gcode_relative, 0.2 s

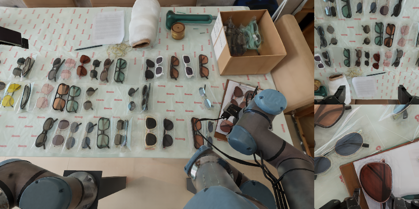R 254 -355 30, -4 -5 -100, 77 -64 0, 47. L 369 353 445, 51 -3 -86, 3 100 -2, 88. Camera 73 -30 754, 39 2 -92, 2 -100 -2

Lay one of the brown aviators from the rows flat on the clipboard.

T1 G91 G1 X-0.2 Y0.2 Z-1.8 A0.0 B0.0 C0.0 S12.2
